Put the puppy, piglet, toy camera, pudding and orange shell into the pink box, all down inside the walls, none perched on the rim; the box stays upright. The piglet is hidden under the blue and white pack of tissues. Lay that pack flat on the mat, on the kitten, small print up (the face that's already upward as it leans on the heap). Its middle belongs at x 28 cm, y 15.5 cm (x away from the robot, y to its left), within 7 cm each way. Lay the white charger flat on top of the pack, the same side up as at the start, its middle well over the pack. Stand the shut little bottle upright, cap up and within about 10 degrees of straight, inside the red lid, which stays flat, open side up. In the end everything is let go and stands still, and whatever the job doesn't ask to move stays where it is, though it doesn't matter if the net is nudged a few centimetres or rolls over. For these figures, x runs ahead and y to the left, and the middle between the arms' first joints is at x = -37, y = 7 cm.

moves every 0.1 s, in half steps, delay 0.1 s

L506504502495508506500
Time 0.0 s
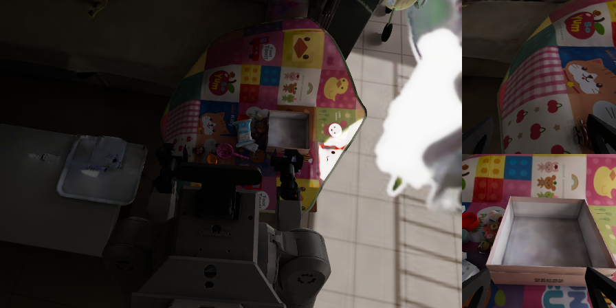C570 R565796360506537593600497494089e551785202 L442797365507538592600501493089e436784206

L518514499487520513500
L523516503481534524500
L523514506478542531500
L527516508474548536495e349494575
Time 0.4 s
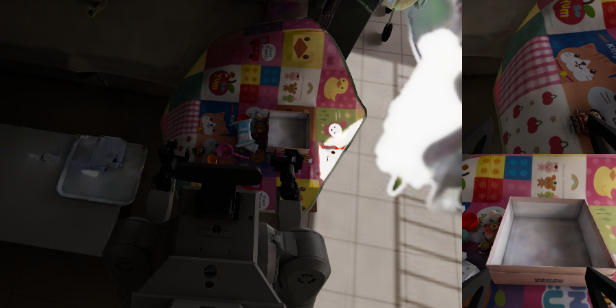C570 R565796360506537593600497494089e551785202 L445799365514547587598508480089e427784210

L529518508470552538495e339486598
L532522508468556541495e331476619
L529524508465560544500e322464642
L528528509463564547500e317448669
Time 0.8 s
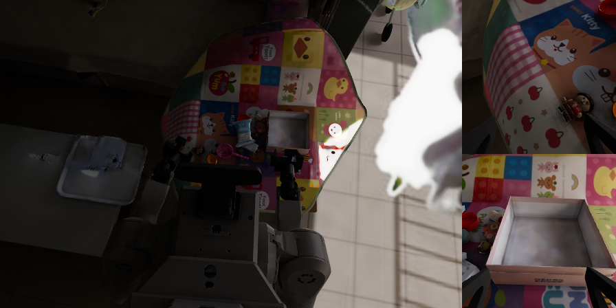C570 R565796360506537593600497494089e551785202 L451801366526561575587519454083e407784223

L527532508461566553500e327438687
L523532510458570556494e415480670
L519530512457572561494e451488673
L515528517457568561495e454476685
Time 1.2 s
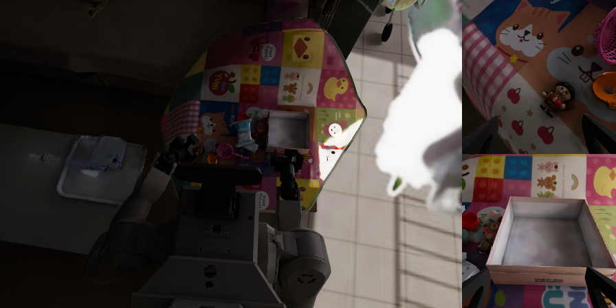C570 R565796360506537593600497494089e551785202 L458804366532576556565525428078e391780241

L523528513454568558500e449460701
L523530510452572561500e446444714
L509528517452574567500e455432726
L511528519450578570495e469426737
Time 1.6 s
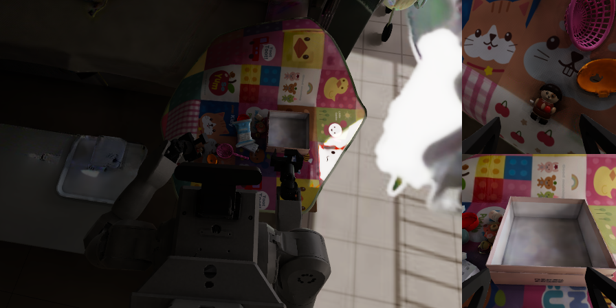C570 R565796360506537593600497494089e551785202 L464807367530588536540523411075e389779259

L512530517448584573495e485420745
L505528517450580573500e494418732
L496524518453574573500e499416721
L484518518459562565500e500424688
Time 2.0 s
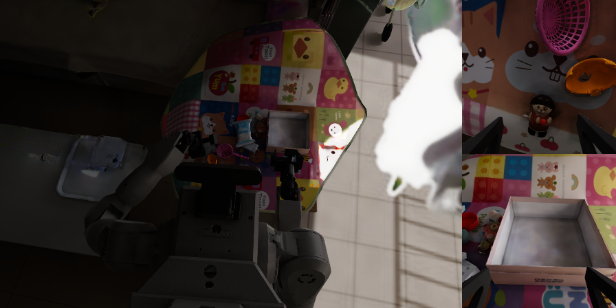C570 R565796360506537593600497494089e551785202 L471810367524595520516516403070e387775276

L474514517467550555500e499432657
L468508518475538549500e496440624
L465504518480526538500e496452593
L468500518489516527500e496464563
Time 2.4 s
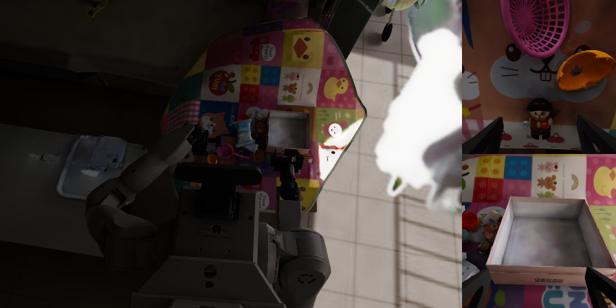C570 R565796360506537593600497494089e551785202 L472812368510599505495506400070e388770291

L475498516495508516500e494478533
L482500506498502506500
L487508494
L487512490
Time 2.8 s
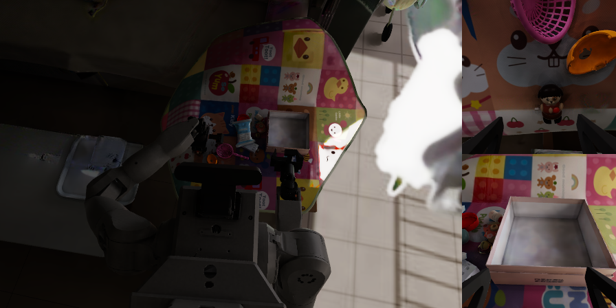C570 R565796360506537593600497494089e551785202 L470810371502600504489504401070e388766299

L489510491
L489510491
L491508495
L495506496
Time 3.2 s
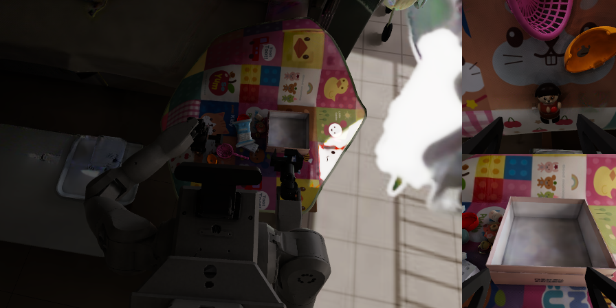C570 R565796360506537593600497494089e551785202 L469811371501600502489503401070e387766298

hold
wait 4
L491520493500488500500
L483540486500476500500
L482560484497482500500
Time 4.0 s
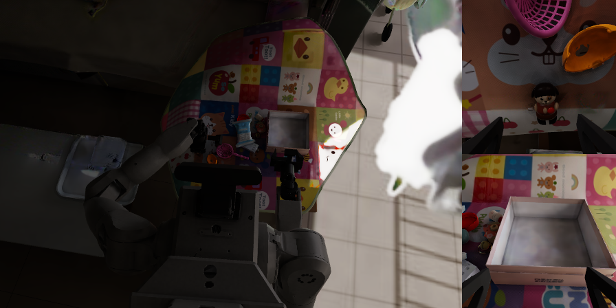C570 R565796360506537593600497494089e551785202 L468813370501600502494502400070e387767297

L489566489499492502500
L498550496
L505534497
L508520499
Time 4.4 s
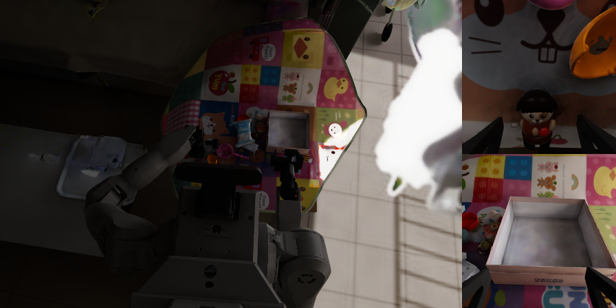C570 R565796360506537593600497494089e551785202 L464825368499600501500501400070e387770291

L510512500
L508504503500500497460
L506502505501500498460
L506500505501500498460
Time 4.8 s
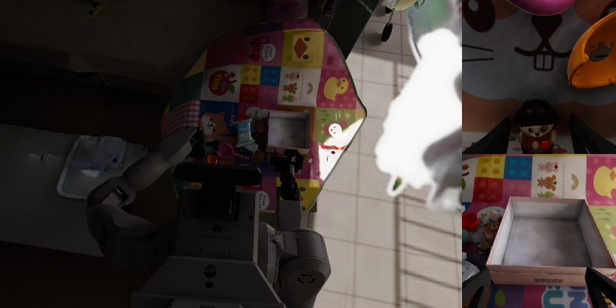C570 R565796360506537593600497494089e551785202 L464827367500600500500500400049e388771290

L506500505501500498460
L505500504501500498460
L505500504501500498460
L504476501
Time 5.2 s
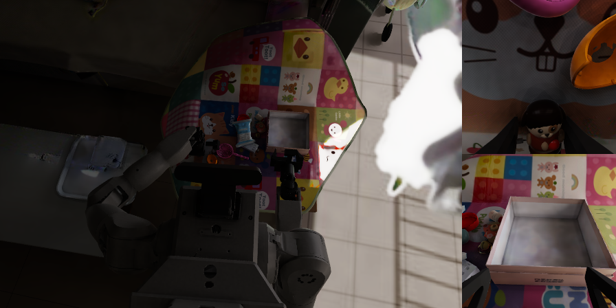C570 R565796360506537593600497494089e551785202 L465827368500600501500501400041e388771291

L504452501
L500428503
L494414511
L489444511
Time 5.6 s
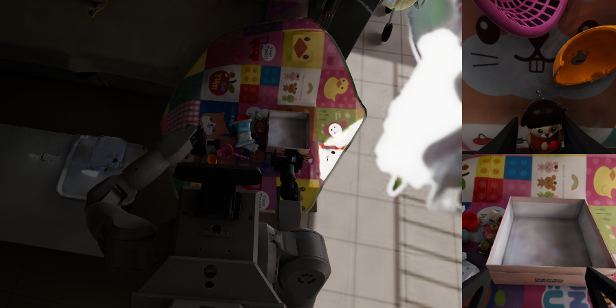C570 R565796360506537593600497494089e551785202 L467819366502600499499499400041e387769292

L491476508e486482514
L496498502e492490507
L497502495
L494498501
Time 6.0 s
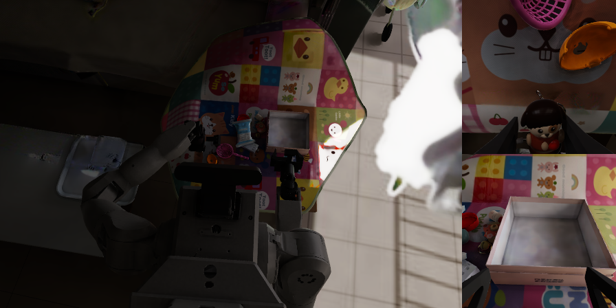C570 R565796360506537593600497494089e551785202 L466813368501600501499501400041e385766295

L494498501
L496498502
hold
hold
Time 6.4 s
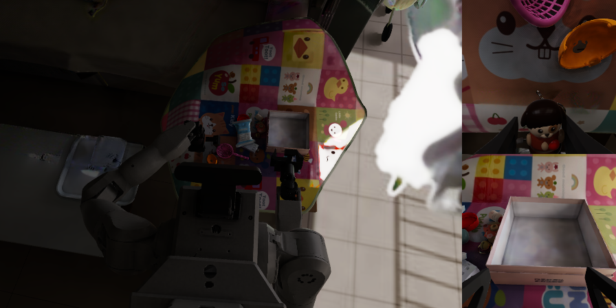C570 R565796360506537593600497494089e551785202 L466813368501600501499501400041e385766296

hold
L518470504499510502490
L537438508500520500490
L573416530506524499490
L599414542506520499490e547458608
L633440541504514498490e570454621
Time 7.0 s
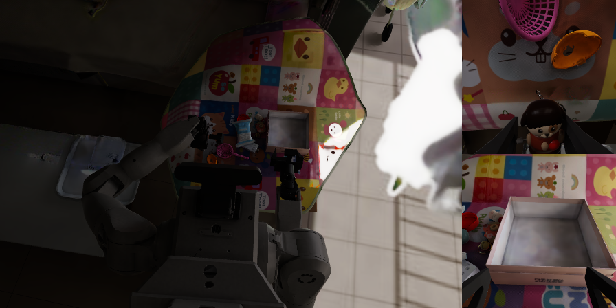C570 R565796360506537593600497494089e551785202 L472804369500600500489500401041e387762304

L646458541501508498490e587454622
L659462551503506500490e613460622
L680462552503508500490e637464617
L692458554504508498490e654466608
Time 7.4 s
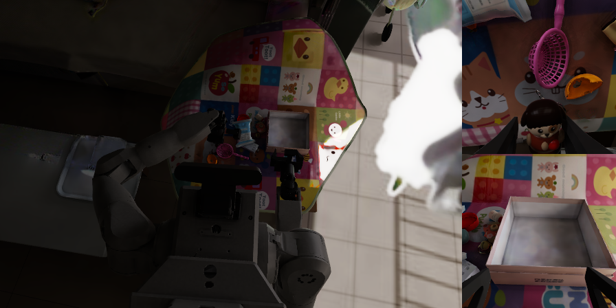C570 R565796360506537593600497494089e551785202 L491800374499600499485499401041e399757320

L690462550504508498490e662472592
L687468547501506498490e666472577
L685472543501506498490e670468565
L690472543501506498490e678462558
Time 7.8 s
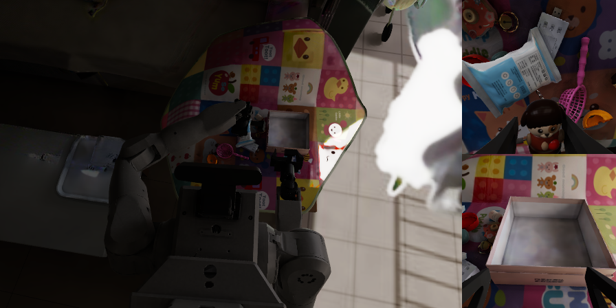C570 R565796360506537593600497494089e551785202 L517795382500600500482500402041e421753333

L694472541501508498490e685456549
L693484542501508498490e692458534
L693496542503508500490e697458518
L657538530500508500490e671482497
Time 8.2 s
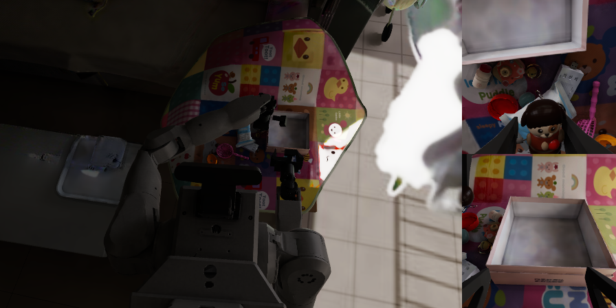C570 R565796360506537593600497494089e551785202 L540794388500600500480500402041e443749339

L624578516500506500490e643504477
L585608505e606526462
L545628487e571540454
L517618475
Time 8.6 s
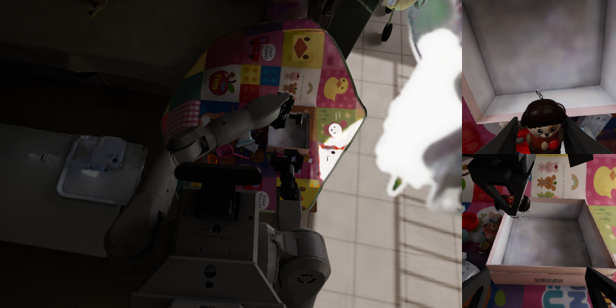C570 R565796360506537593600497494089e551785202 L558805394501600503478504403041e463749337

L500596487
L501568498
L506542499
L513516493498502499514
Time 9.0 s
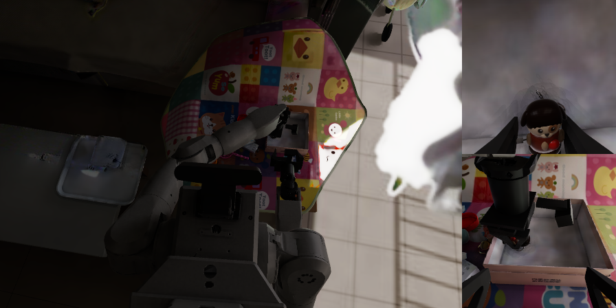C570 R565796360506537593600497494089e551785202 L556824392499600501479500402041e468755330

L513504493498502499513
L510496497501502498512
L507498498
L505498497
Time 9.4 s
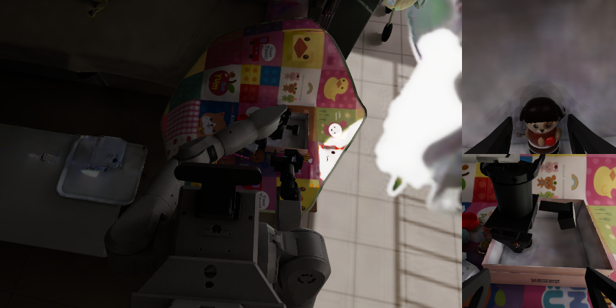C570 R565796360506537593600497494089e551785202 L557825392500600501478501402052e470755330

L505498497
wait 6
L500470500
L500440500
L483412499502504501500
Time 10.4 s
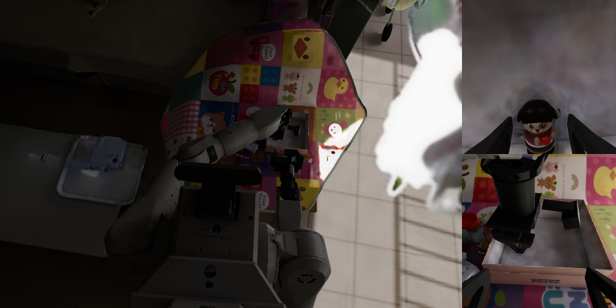C570 R565796360506537593600497494089e551785202 L559822390501600500477500403052e468755330

L460396509505508504500
L439424513513526510509
L435456512519542515509
L430482498518552519512
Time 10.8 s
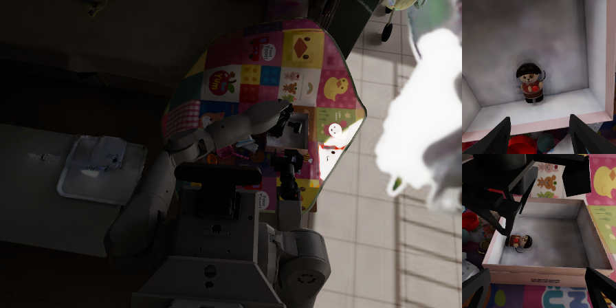C570 R565796360506537593600497494089e551785202 L554805389498600505464504407058e458749337

L429492487514552518508
L424490493515550517511
L418490497518550516507e410452531
L416488497518550516511e408444532
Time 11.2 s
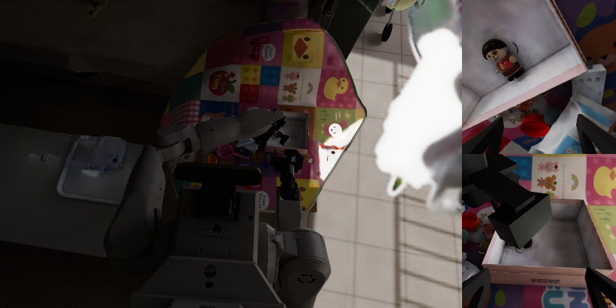C570 R565796360506537593600497494089e551785202 L541805385490598518431506428071e444745341

L416484500518550516508
R514496501 L412484495515552520511
R504498501 L417496493516550518507
R492500501 L433498491512540514508
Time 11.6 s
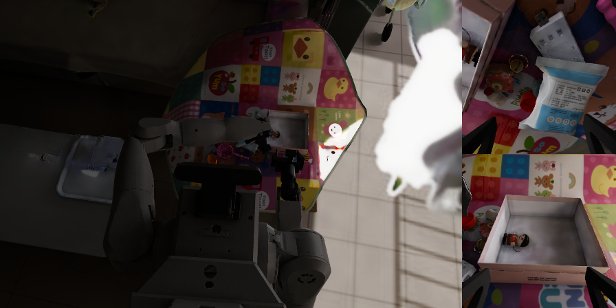C570 R566796359508537592600497493090e551784201 L527803383488593534409504458083e429737345

R492500501 L447492496510530510505e443498488
L472488506506514505500e469506488
L489494504
L494504498
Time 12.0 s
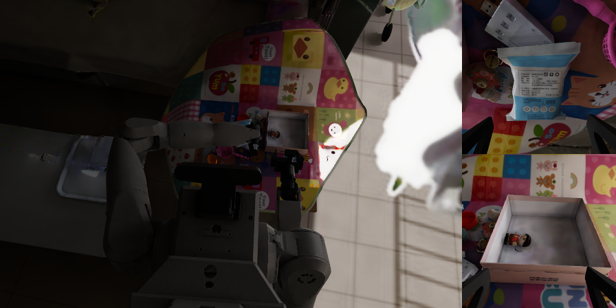C570 R565796360507537592600497494090e551784201 L519801383490590542403501476089e419735344

L497504498
hold
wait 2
L499524514501502498500
L499548527502504494500
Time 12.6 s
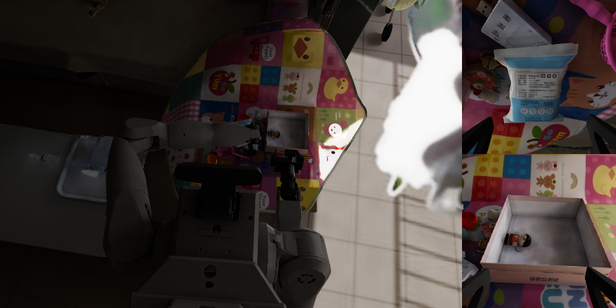C570 R565796360507537592600497494090e551784201 L519802383490590541403500475089e419736344

L494564531e498550470
L489568527e504560465
L493558515
L494546508
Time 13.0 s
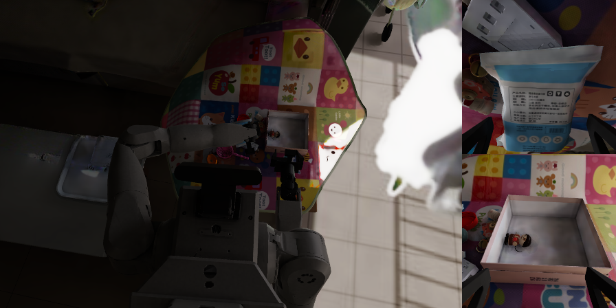C570 R565796360507537592600497494090e551784201 L517813389492590542403503476089e419743340

L504520508
L510506510e508526483
L507500508501502498495e504524485
L504504498498500499495
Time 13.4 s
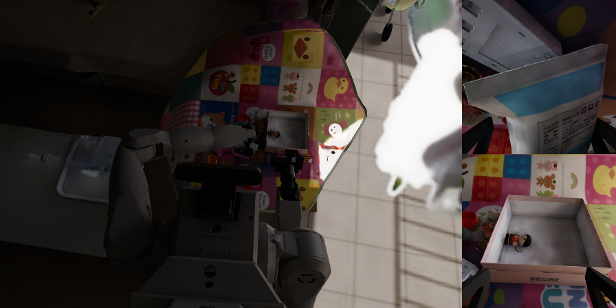C570 R565796360507537592600497494090e551784201 L517817391492590543403503476088e419746338

L499512489499502502490
L501504498500502500490
L502498501500500500490
L500498503500500500490
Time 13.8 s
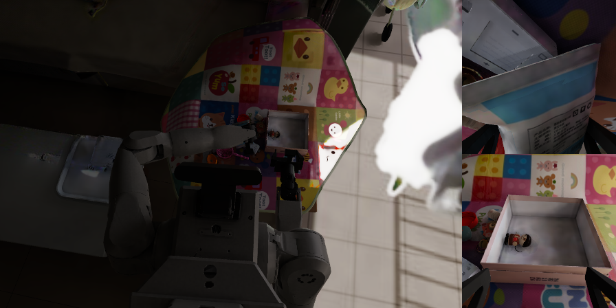C570 R565796360507537592600497494090e551784201 L517818390492590542403503476074e420748337

L502498501500500500490
L502500501500500500490
L502500501500500500490
L502500501500500500490
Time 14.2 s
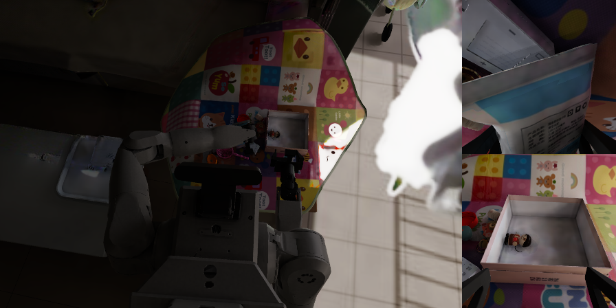C570 R565796360507537592600497494090e551784201 L517818390492590542403502476064e420748337

L500500500500500500495
L500500500500500500495
L500480500500500500495
L500460500500500500505
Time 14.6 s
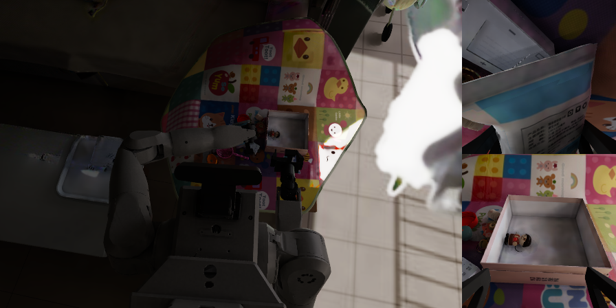C570 R565796360507537592600497494090e551784201 L517818390492590542403502476064e420748337

L500442500
L501430506
L495452509
L492482507
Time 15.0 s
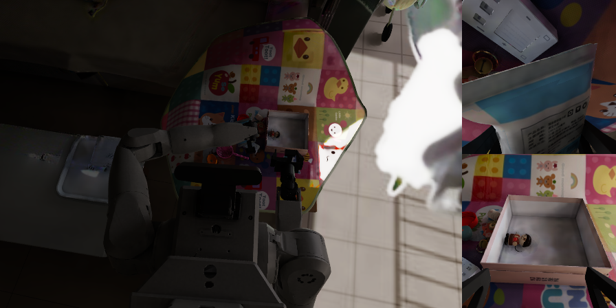C570 R565796360507537592600497494090e551784201 L519808389493591542403503477064e419745338

L493498502
L493506499
L493504499
L496502499
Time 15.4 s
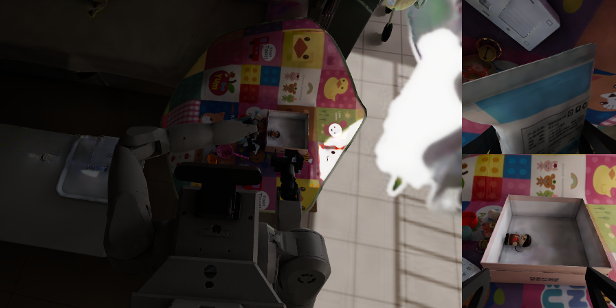C570 R565796360507537592600497494090e551784201 L519806390493590542403503477064e419744339

L494500501
hold
hold
hold
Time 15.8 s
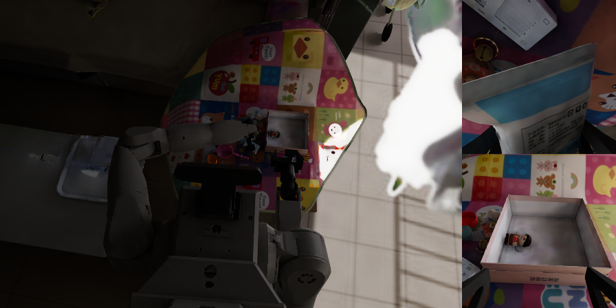C570 R565796360507537592600497494090e551784201 L518806390493590542403503476064e418744339

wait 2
L472486516497502500500
L442472531494502501500
L401488555482498504500
L379502576471498505500
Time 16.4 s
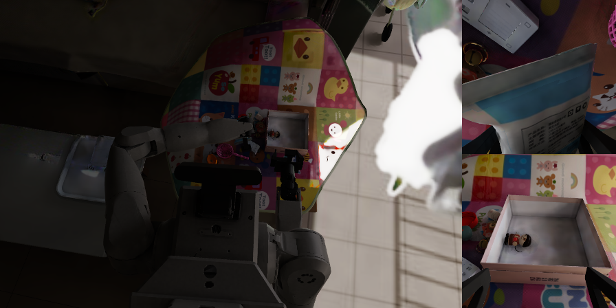C570 R565796360507537592600497494090e551784201 L512806391493593536402501479064e414742339

L373524578465498506500
L376536570465498506500
L389548563467500507500
L400554559468500505500
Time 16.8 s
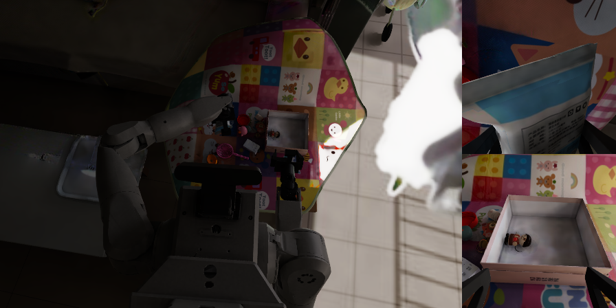C570 R565796360507537592600497494090e551784201 L489810405489599513402492480064e406738338

L442558536480498502500
L485560516
L517548498
L520540490
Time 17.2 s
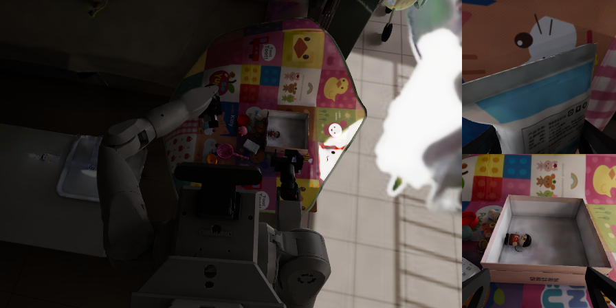C570 R565796360507537592600497494090e551784201 L476820412487599502403488479064e407738339

L509518495500502500527
L503508500500500500527
L502502501502500501518
hold
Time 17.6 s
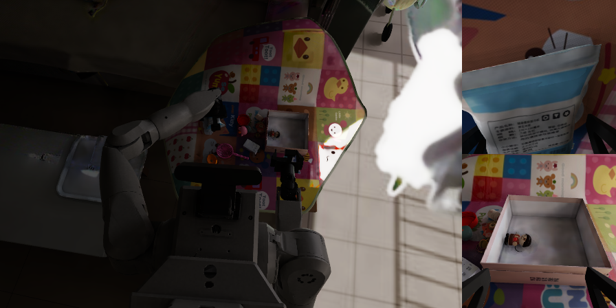C570 R565796360507537592600497494090e551784201 L478824411488599502402488481088e409740338

hold
hold
hold
hold
hold
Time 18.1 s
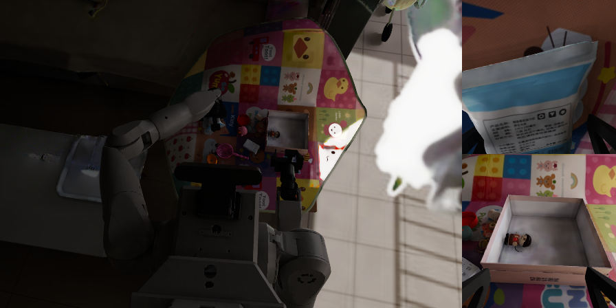C570 R565796360507537592600497494090e551784201 L478824411487599502403488481089e409740338

hold
hold
hold
R488502496496490492500 L500472500
R477504494494478485500 L500442500
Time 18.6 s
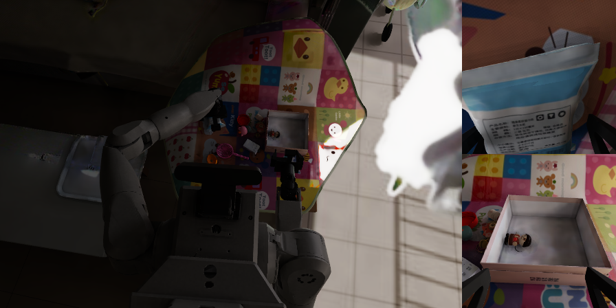C570 R565796360506537592600497495090e552784201 L478824411487599502403488481089e409740339

R466506491492466478500 L485412496498498496500
R479506491492476481500 L480430510501496496500
R479506491490474480500 L457424512501492496500
R479504494494478485500 L466456504
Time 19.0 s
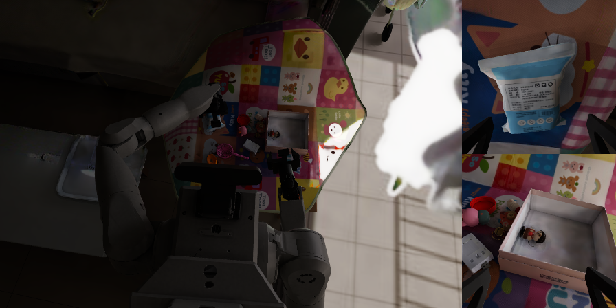C570 R559797359494542591598485513090e566783201 L479810410490599501402490481089e405736339

R465508490490468480500 L469468494490480487500
R463508489488460470500 L462474496482464478500
R454508487487450465500 L453474491478456473500
R447508486487446462500e646468564 L430478496479454476500
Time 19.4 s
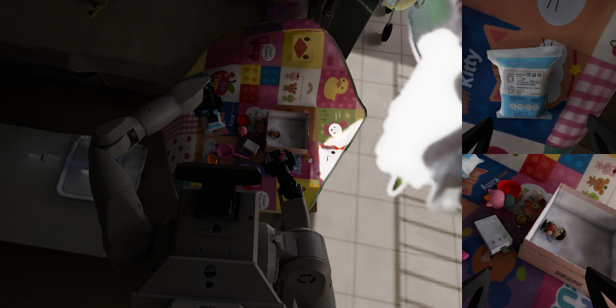C570 R551799356481550585590474535090e580781204 L476803408502600492406499466089e398734337

R447510484484442459500e648464581 L425484492477454474500e433486465
R444510484483438456500e649458602 L426490488477456474500e433488462
R444508484483436454500e644454621 L426488490480456474500
R444508484483434451500e635452639 L428484492478454473500
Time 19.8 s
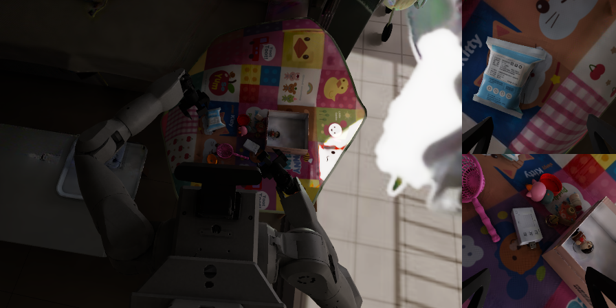C570 R541801353467561572570464562090e600776215 L464799406525595480421507439089e387732331

R443508486483432451500e621450654 L426486490478454473500
R446506488484432449500e602452664 L426490488477456474500
R446510488482430448500e584454675 L427490486477456474500
R443512486480426444500e563458685 L429490487477454474500
